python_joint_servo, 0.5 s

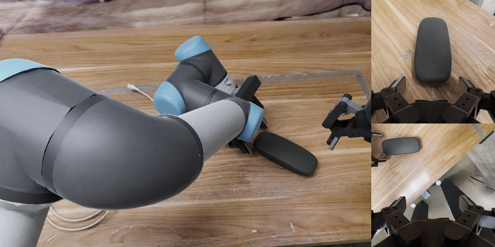R joints -204 -117 116 -90 -91 18, 330 -253 312, 0 -2 -100, -67 -74 2, 85. L joints -215 -42 83 -129 -134 93, 559 -185 21, -42 -55 -72, -80 60 0, 85. Camera 92 37 783, 57 -5 -82, -9 -100 0
right.servo_j([-3.560, -2.034, 2.024, -1.568, -1.588, 0.322])
right.gripper.move(0.085)
left.servo_j([-3.755, -0.731, 1.441, -2.245, -2.333, 1.617])
left.gripper.move(0.085)

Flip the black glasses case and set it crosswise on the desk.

left.servo_j([-3.755, -0.732, 1.449, -2.257, -2.340, 1.614])
left.gripper.move(0.045)
